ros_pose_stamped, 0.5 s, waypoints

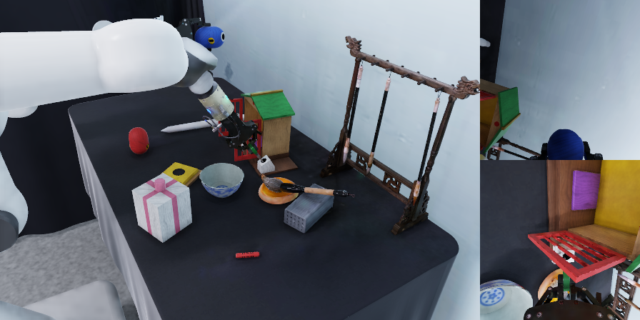R 601 -34 93, 54 -6 -84, 83 -10 54, 9. L 564 173 334, 99 -9 -12, 14 31 94, 56. Camera 178 -813 621, 38 75 -54, 90 -45 0
right_pose: {position: {x: 0.6009, y: -0.0342, z: 0.0928}, orientation: {x: 0.717, y: 0.637, z: 0.189, w: 0.213}}
right_gripper: {position: 0.0087}
left_pose: {position: {x: 0.5642, y: 0.1732, z: 0.3338}, orientation: {x: 0.463, y: 0.588, z: 0.361, w: 0.557}}
left_gripper: {position: 0.0562}

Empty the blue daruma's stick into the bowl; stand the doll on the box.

right_pose: {position: {x: 0.6093, y: -0.0355, z: 0.0908}, orientation: {x: 0.717, y: 0.635, z: 0.189, w: 0.215}}
right_gripper: {position: 0.0000}
left_pose: {position: {x: 0.5641, y: 0.1729, z: 0.3339}, orientation: {x: 0.463, y: 0.588, z: 0.361, w: 0.557}}
left_gripper: {position: 0.0459}
